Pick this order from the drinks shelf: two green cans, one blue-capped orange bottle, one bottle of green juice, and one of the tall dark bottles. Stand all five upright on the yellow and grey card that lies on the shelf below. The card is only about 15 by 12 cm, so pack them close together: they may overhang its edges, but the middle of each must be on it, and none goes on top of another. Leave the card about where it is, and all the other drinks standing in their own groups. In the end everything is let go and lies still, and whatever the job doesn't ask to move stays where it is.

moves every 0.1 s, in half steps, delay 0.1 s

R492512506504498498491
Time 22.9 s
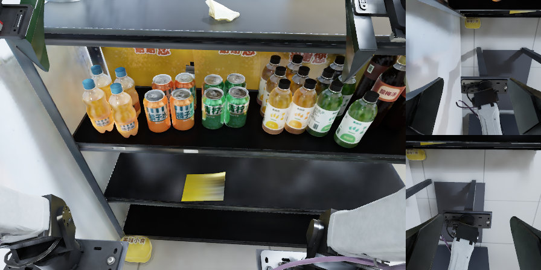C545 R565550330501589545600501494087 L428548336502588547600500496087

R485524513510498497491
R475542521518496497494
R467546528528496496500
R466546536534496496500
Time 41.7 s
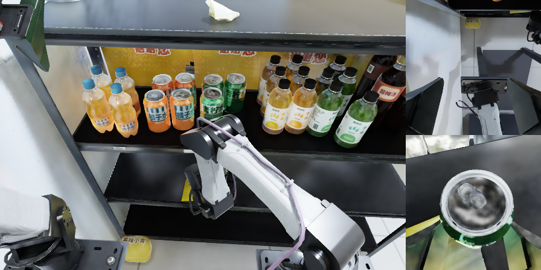C545 R521683383544526586590490457065 L428548337502588547600500496087

R471502524509488516490
R473502519505486514490
R473502519505486514490
R473502519505486514490
R473502519505486514490
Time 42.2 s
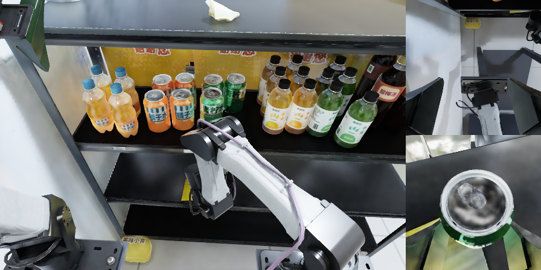C545 R521684384544525586590492456065 L428548337502588547600500496087

R473502517505486512490
R475502515503488510490
R478502509500490508490
R484502505500492506490
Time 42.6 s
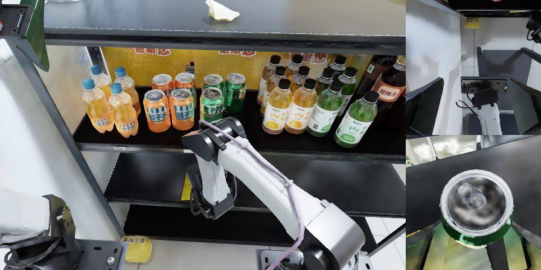C545 R519684386541525588591497459065 L428548337502588547600500496087

R490502503
R494500500
hold
hold
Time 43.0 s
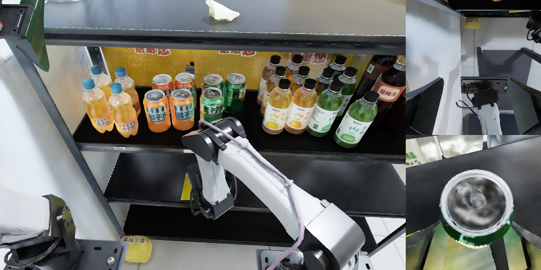C545 R518684386537526589592499462065 L428548337502588547600500496087

hold
hold
R502500498500502498523
R502500498500502498523
R502500500500502498521
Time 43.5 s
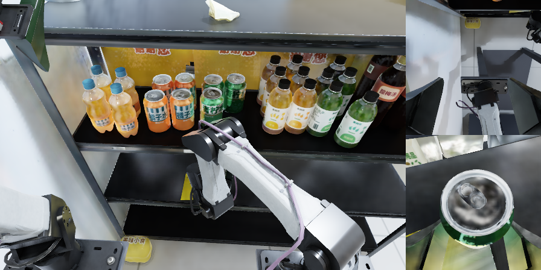C545 R518684386537526589592499462076 L428548337502588547600500496087

R504502498
R504502498
R504502498
R506502498
R499502482
R492502466
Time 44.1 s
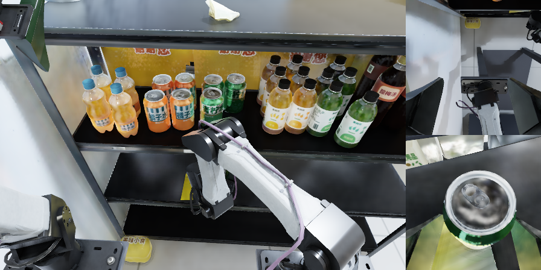C545 R517684387538525589592499461087 L428548337502588547600500496087

R483502445
R474500425
R475494415
R479484417498500498500
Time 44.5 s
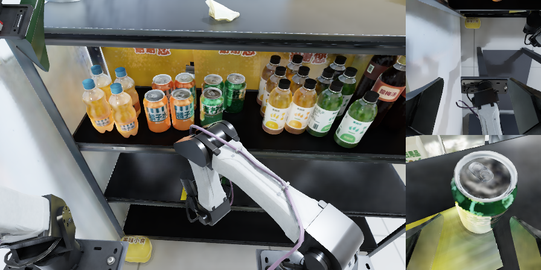C545 R514684380536525590593499463087 L428548337502588547600500496087

R482464427502500500500
R478446435504498502500
R473416441504494504500
R471396441504490506500
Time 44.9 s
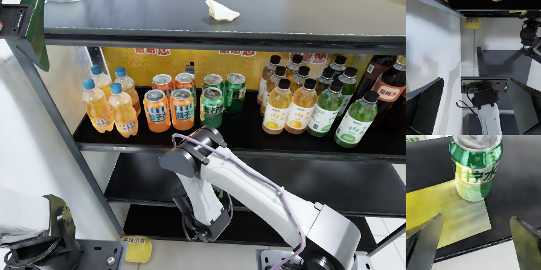C545 R511682366534525591594496466087 L428548337502588547600500496087

R477372445500486506500
R481360451498484506500
R488354461496482504500
R490358466492480504500
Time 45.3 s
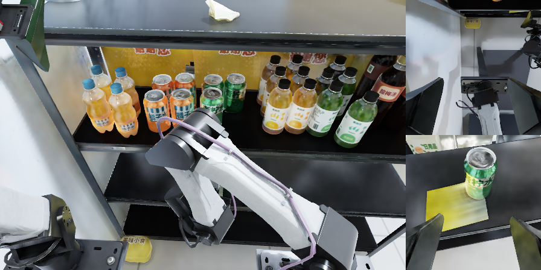C545 R508662358526525593597499474087 L428548337502588547600500496087

R494372470490476501500
R498382470488472497500
R504394472487468491500
R510402471487464489500
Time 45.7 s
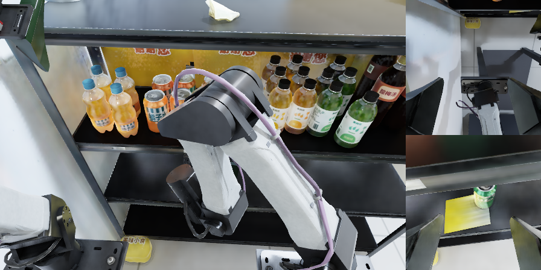C545 R507639355516526595598505482087 L428548337502588547600500496087

R515408477491462486500
R519414481493460486500
R524424495495460486500
R520430507497458486500
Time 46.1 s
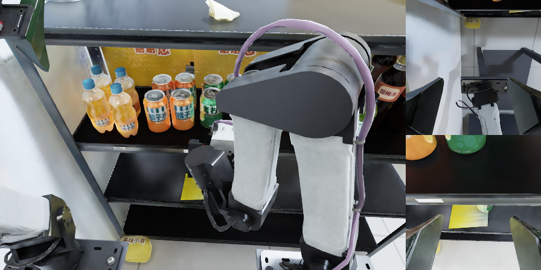C545 R510621352502526596600505496087 L428548337502588547600500496087

R515446525497458486500
R508462534497458484500
R494484538495462484500
R478496537495466488500
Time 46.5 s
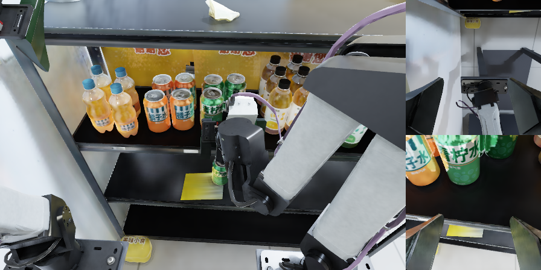C545 R516610359493524597600503507087 L428548337502588547600500496087

R466492540498470494500
R467492528500476496500
R473498521498482496500
R477500519498486496500
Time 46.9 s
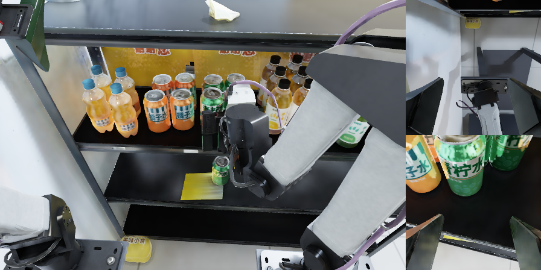C545 R514609365486525596599500515087 L428548337502588547600500496087

R479500523498488498500
R483498521500490498500
R485498517500490498500
R483498517500490498500
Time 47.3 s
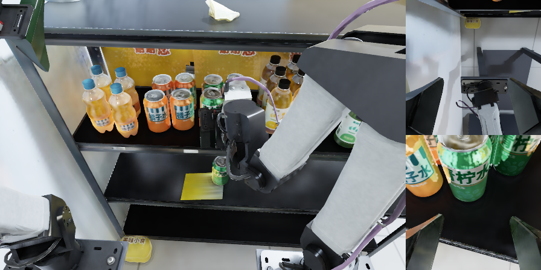C545 R513610368484526595599500517087 L428548337502588547600500496087

R483494521500492500500
R485494517500492500500
R487496511500492500500
R490498505500492498500
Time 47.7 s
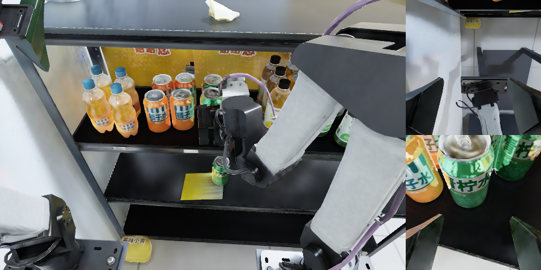C545 R512610371484526595599500517087 L428548337502588547600500496087

R490500503500492498500
R490496503500492500500
R490496503500492500500
R490494503500494500500
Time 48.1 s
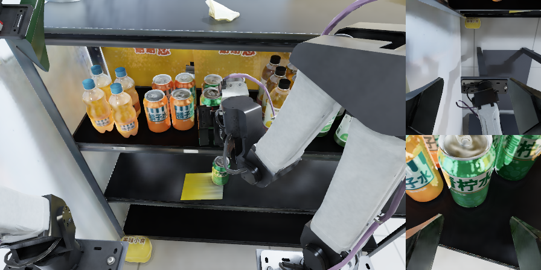C545 R512610371483526595598500518087 L428548337502588547600500496087

R492496500
R496496500
hold
hold
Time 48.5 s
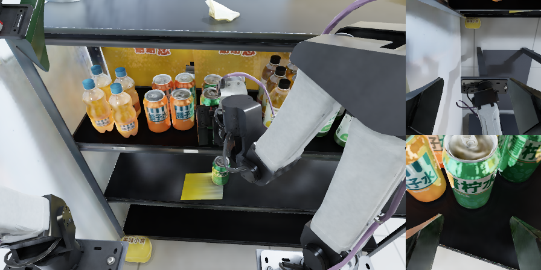C545 R511610371481527594598499520087 L428548337502588547600500496087

R500496500
R500494500
R500494500
R500494502
R500494502
R500494500
R500494500
R495496516
R490498531
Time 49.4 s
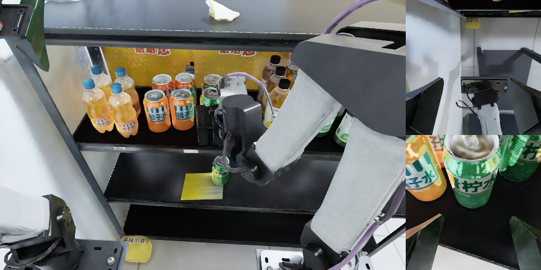C545 R511610371480527594598499520087 L428548337502588547600500496087

R485502549
R489516551
R492532536492498494500
R494534528492498494500
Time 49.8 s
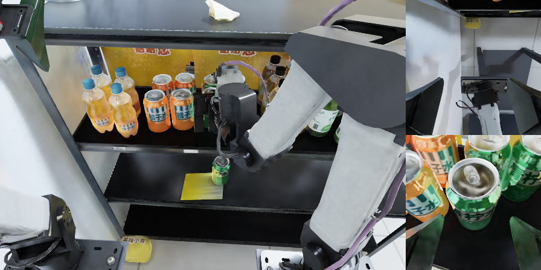C545 R508606379481523596598501519087 L428548337502588547600500496087

R495532524492496494500
R495532524492498494500
R499532516492498494500
R497532512492498494500
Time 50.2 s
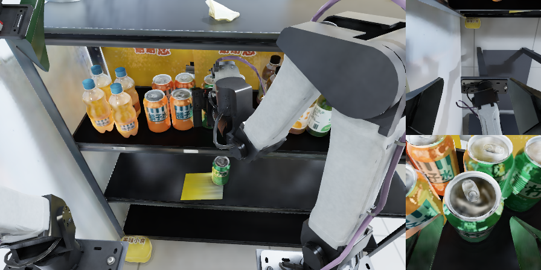C545 R507606384481523595598501519087 L428548337502588547600500496087

R499534512492498494500
R499532516494498496500
R499532516494498496500
R499532512494498496500
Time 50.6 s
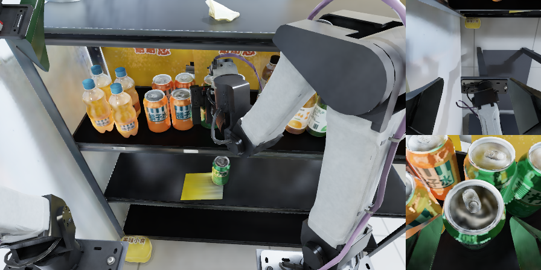C545 R507606386481523595598501520087 L428548337502588547600500496087

R498528508494498496500
R500530504494498496500
R502530500494500494500
R502532500492500494500
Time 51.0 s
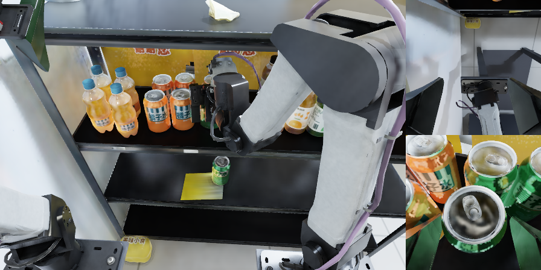C545 R506606388480523595598501520087 L428548337502588547600500496087

R504532500492500496500
R502530500494500496500
R504528498494500496500
R502516498
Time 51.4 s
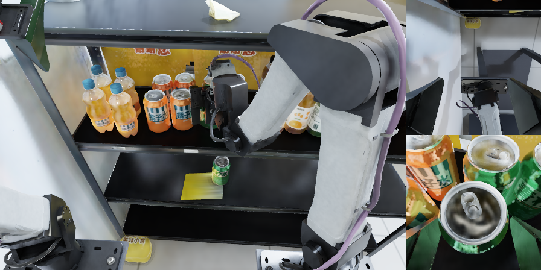C545 R506609388481526595598500520087 L428548337502588547600500496087

hold
hold
hold
R500500500500500500460
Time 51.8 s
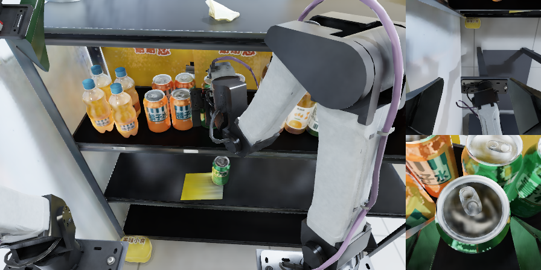C545 R506610387481527594598500520087 L428548337502588547600500496087

R500500500500500500460
R500500500500500500460
R502500500500500500460
R502500500500500500460
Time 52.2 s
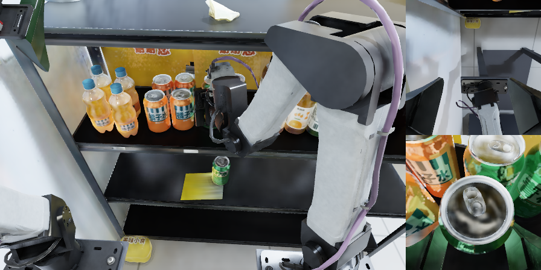C545 R506610387480527594598500521065 L428548337502588547600500496087

R502500500500500500460
R504486498
R504470494
R507462476
R508452458502502500490
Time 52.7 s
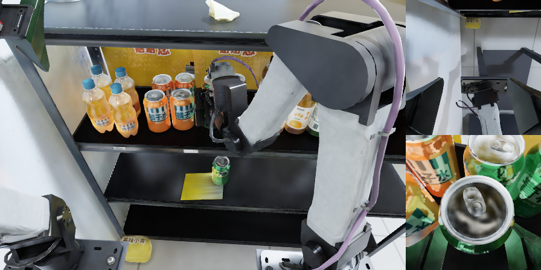C545 R506610387480528594598499521065 L428548337502588547600500496087

R501452436506502504490
R492450424512504505490
R480446419517504509490
R478442421519506511490
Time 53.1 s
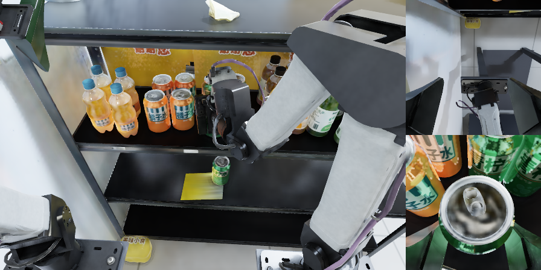C545 R507610377480533592597496522065 L428548337502588547600500496087

R480442425521510513490
R482440429521514515490
R480444433521516519490
R480446435519516521490
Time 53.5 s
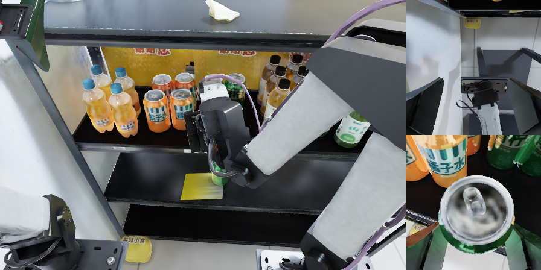C545 R502610362479532592596492525065 L428548337502588547600500496087

R481458439517518521490
R483470439515520521490
R483492451513524519490
R486514461511526519490
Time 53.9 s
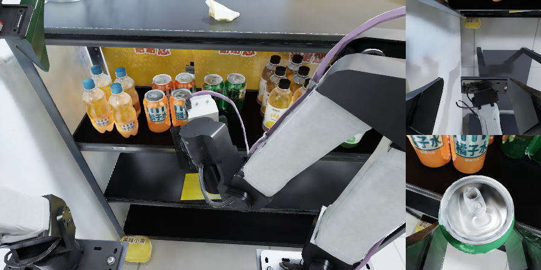C545 R497609351479529593597491525065 L428548337502588547600500496087

R491536476507528518490
R485538489509528522490
R478528503512528527490
R467522512516526531490
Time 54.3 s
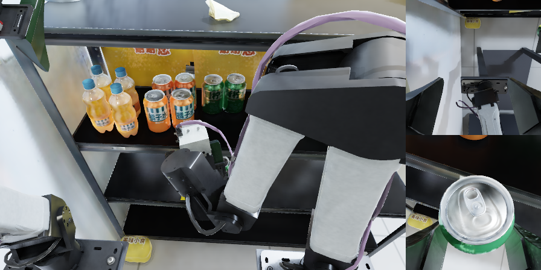C545 R496623345487534593597485519065 L428548337502588547600500496087

R463522516516526533490
R465526518516524531490
R469530518516524529490
R473532517515522527490
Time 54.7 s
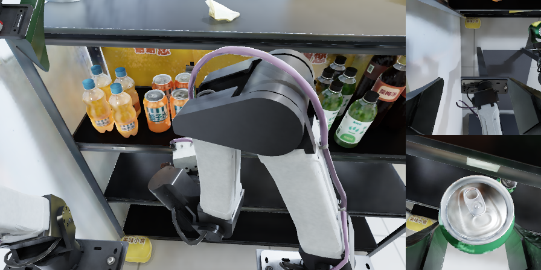C545 R493634346493534594598487512065 L428548337502588547600500496087

R475536517515520525490
R477538517515520525490
R479540517515520523490
R481540517517520521490
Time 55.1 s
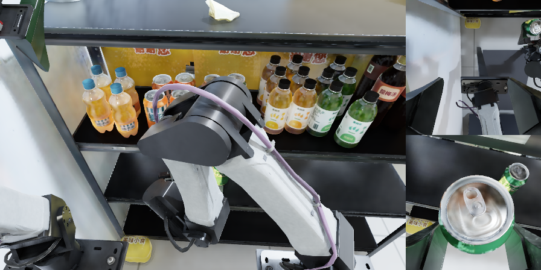C545 R490647347497534594599489508065 L428548337502588547600500496087

R485542519517520521490
R487544519517518519490
R489544519517518517490
R491544521517518517490
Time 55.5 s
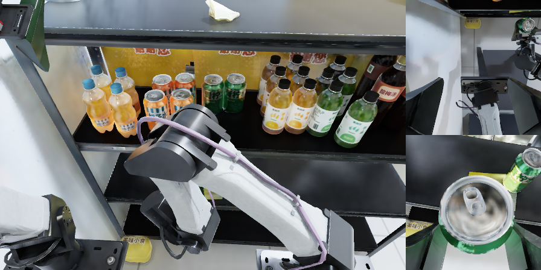C545 R487660349499533594599491504065 L428548337502588547600500496087

R497516516515518517490
R499512514515518515490
R501508514515518515490
R501518516515516513490
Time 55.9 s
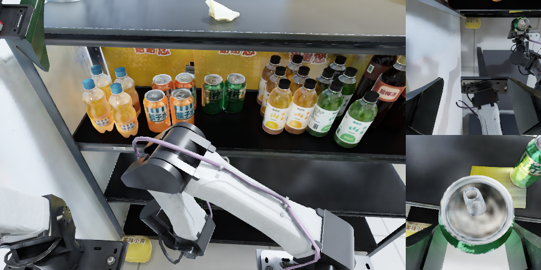C545 R485669350500532595600493502065 L428548337502588547600500496087

R509510512513514509490
R513502511513516509490
R507494514515516511490
R505494514515516513490
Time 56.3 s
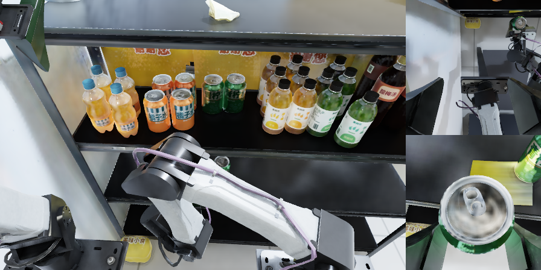C545 R485675351501532595600493501065 L428548337502588547600500496087

R509496512515514511490
R513494509513514509490
R511494511515516509490
R507490514515516509490
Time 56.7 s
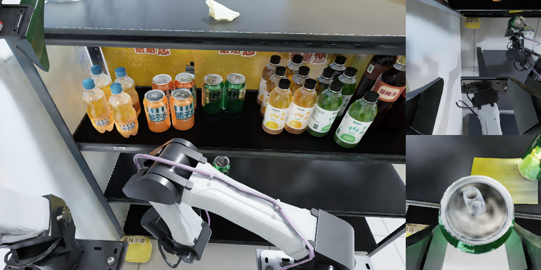C545 R485678351502531595600493500065 L428548337502588547600500496087

R507488512515514509490
R513484509513514509490
R514480507512514507490
R513478509513514509490
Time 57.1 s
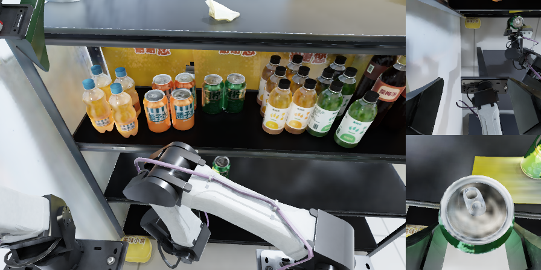C545 R484680352502531595600494500065 L428548337502588547600500496087

R511476509513514509490
R510476507513514509490
R510476507513514509490
R510478507512512507490
R508482506508510506490
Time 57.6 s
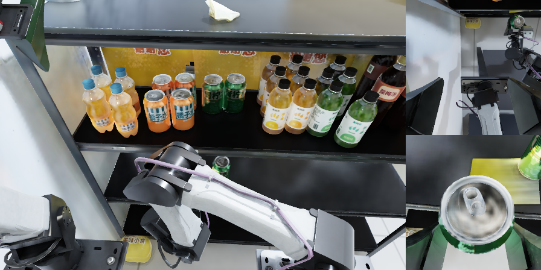C545 R485679352504529596600495497065 L428548337502588547600500496087

R504488504506506504490
R504494500
hold
hold
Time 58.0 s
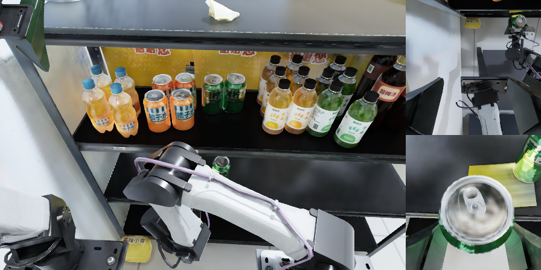C545 R485677353507525597600498493065 L428548337502588547600500496087

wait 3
R501502516
R502502534
R503504556
R500506574
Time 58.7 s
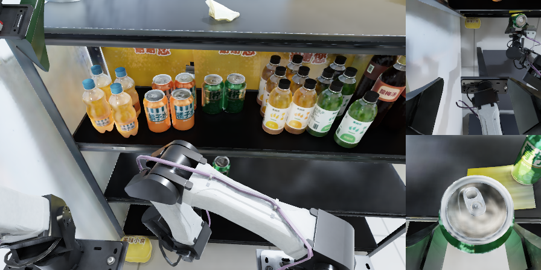C545 R487677356509524597600499491065 L428548337502588547600500496087

R492508581498492498490
R488506581496488498490
R482506579496486498490
R480504579498486498490
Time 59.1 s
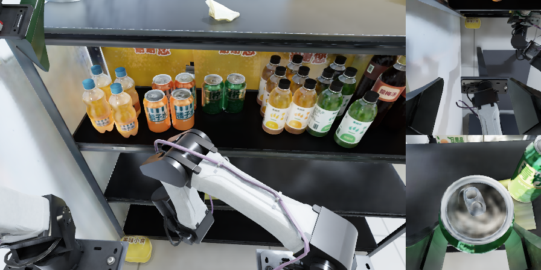C545 R490677368513525596599499487065 L428548337502588547600500496087

R478506579498486498490
R480510575498484496490
R479510553496484496490
R480516545496484494490
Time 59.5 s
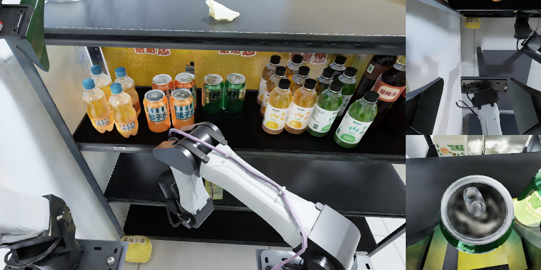C545 R490677381513524596599501486065 L428548337502588547600500496087

R480518539494484494490
R478520539494484496490
R480516531494486496490
R481518527496488496490
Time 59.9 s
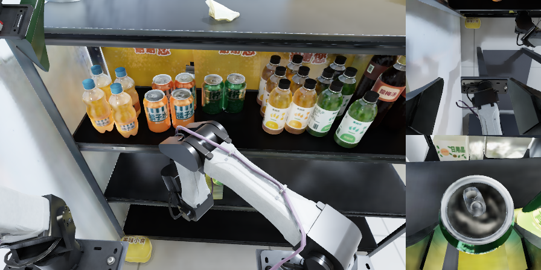C545 R490678386512525596599500488065 L428548337502588547600500496087

R481520521496486496490
R479524519496486496490
R481518515496486498490
R481516513498488498490
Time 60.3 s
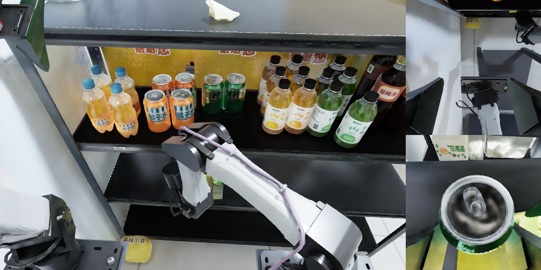C545 R490681388512525596599499488065 L428548337502588547600500496087

R479516513498488498490
R477520513498488500490
R479516513498488500490
R481510511498488500490
